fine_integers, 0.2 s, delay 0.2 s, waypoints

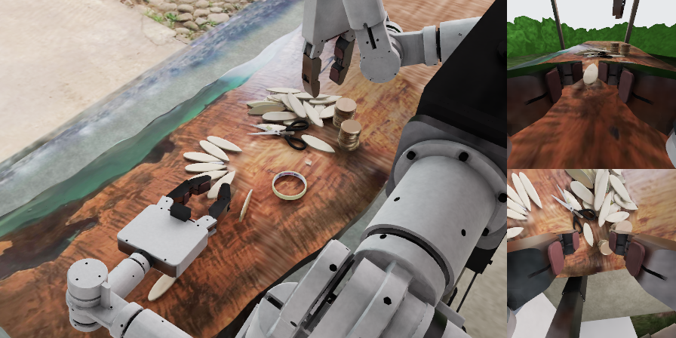R 424 -273 181, 1 0 -100, -32 -95 -1, 71. L 508 63 49, 13 -97 -20, -99 -13 -4, 32. Camera -55 689 1021, 40 -55 -74, -81 -59 0
42431,-27338,18087,-30951,5106,-101,7127,50833,6324,4891,14458,-13121,12201,3162

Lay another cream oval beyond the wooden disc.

42458,-27423,18053,-30966,5178,-89,7320,53700,16174,3136,14601,-13083,12173,3075
